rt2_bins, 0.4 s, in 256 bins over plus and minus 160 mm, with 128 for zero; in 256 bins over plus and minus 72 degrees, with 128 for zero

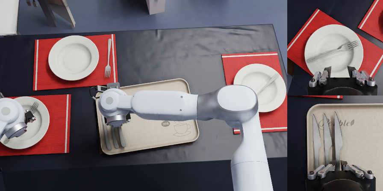R 450 90 33, 9 0 -100, 4 -100 1, 14. L 462 418 121, 22 14 -97, 53 -85 0, 44. Camera 103 38 1225, 35 -4 -93, -12 -99 0

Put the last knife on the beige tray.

0 127 128 122 128 128 127 181 128 128 128 128 128 128 126
